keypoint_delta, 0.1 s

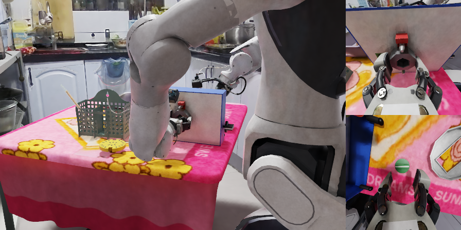R 126 347 1202, -53 85 3, 5 -1 100, 56. L 28 306 1025, 37 0 93, 93 0 -37, 61. Camera 395, 0 28 96, 100 0 0

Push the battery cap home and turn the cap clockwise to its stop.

R496505498503501495502500504 L500500500462500515538500485
